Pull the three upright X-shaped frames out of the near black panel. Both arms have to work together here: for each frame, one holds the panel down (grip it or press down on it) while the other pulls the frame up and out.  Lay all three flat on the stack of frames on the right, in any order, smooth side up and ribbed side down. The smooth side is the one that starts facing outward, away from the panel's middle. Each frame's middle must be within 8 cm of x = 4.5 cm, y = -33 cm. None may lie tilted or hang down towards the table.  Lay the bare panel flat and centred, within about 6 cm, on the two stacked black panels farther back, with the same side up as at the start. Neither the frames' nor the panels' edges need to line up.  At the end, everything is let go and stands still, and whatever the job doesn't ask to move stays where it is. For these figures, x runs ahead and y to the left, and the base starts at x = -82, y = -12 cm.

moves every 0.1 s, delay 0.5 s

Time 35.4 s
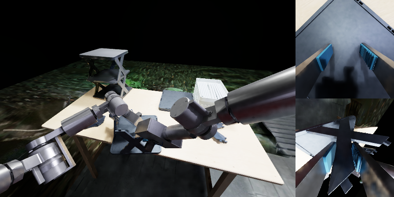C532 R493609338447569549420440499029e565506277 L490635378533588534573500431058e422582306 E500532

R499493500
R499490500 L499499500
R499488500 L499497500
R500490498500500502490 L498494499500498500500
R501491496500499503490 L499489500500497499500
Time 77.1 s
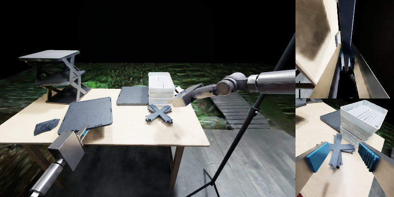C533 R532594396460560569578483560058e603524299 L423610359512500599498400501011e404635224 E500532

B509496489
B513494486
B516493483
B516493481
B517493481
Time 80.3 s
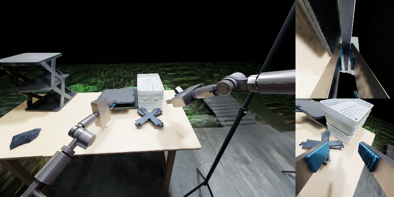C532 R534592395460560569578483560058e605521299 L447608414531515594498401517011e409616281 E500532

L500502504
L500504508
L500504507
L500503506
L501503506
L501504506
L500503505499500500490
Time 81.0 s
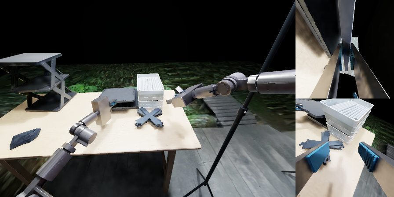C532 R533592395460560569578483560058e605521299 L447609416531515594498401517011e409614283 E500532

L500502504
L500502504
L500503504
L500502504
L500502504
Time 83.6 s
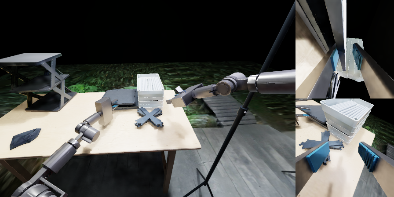C532 R533592395460560569578483560058e605521299 L447617423531518593498402519051e410609288 E500532

L500506502495499499500
L500505501496499499500
L500504499497500499500
L500503496
L501502494498500499500
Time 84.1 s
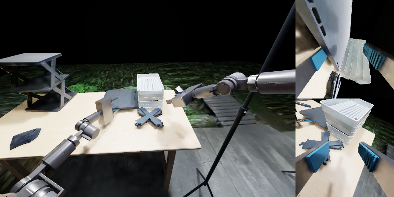C532 R533592395460560569578483560058e605521299 L447620423532524592497404527073e409607290 E500532

L501501491
L501501488
L501500488
L501499489
L500500494
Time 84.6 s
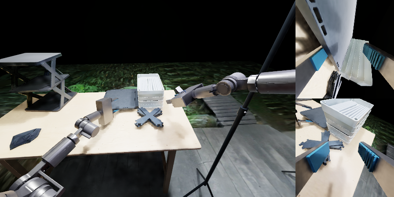C532 R533592395460560569578483560058e605521299 L447621422532529590496405531073e408607290 E500532

L500498495
L501494493
L501491493
L500490495
L500489496
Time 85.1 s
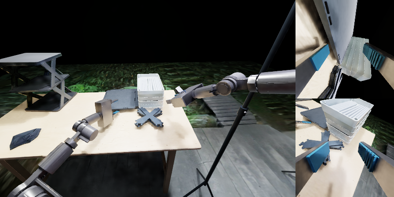C532 R533592395460560569578483560058e605521299 L448620417532529590496405531073e407610286 E500532

L500489495
L501488495
L501489496
L500494498
hold
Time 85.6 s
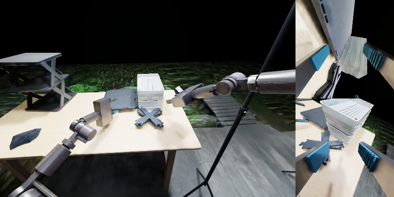C532 R534592395460560569578483560058e605521299 L448615414532529590496405531073e407611285 E500532

hold
hold
hold
hold
hold
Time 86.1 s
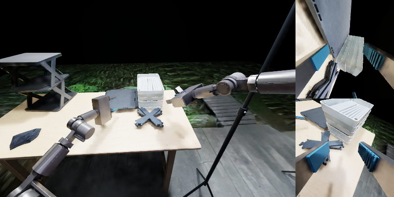C532 R534592395460560569578483560058e605521299 L448611412532529590496405532073e406611285 E500532

hold
hold
hold
hold
hold
hold
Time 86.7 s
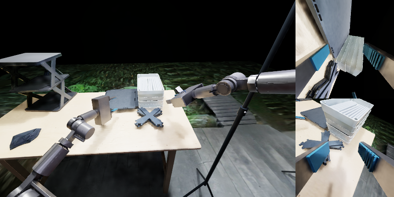C532 R534592395460560569578483560058e605521299 L448611412532529590496405532074e406611285 E500532

hold
hold
hold
hold
hold
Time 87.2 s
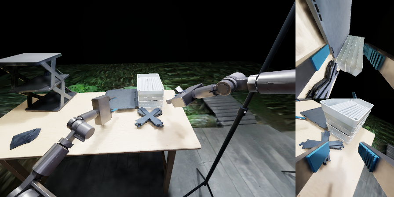C532 R534592395460560569578483560058e605521299 L448611412532529590496405532074e406611285 E500532

done
